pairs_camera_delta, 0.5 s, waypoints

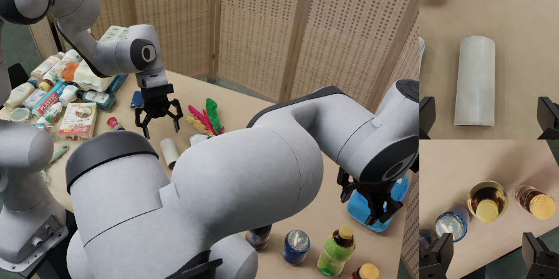R 315 145 863, -1 67 74, 57 61 -54, 58. L -148 -19 1278, 16 95 28, -94 23 -26, 85. Camera 1023, 0 -67 -75

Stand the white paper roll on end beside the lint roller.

R: position x=+0 y=+0 z=+0 rotation rx=+0.0 ry=+0.0 rz=-0.2 grip=-1 | L: position x=+4 y=-5 z=+13 rotation rx=+0.5 ry=+1.2 rz=-1.6 grip=-1
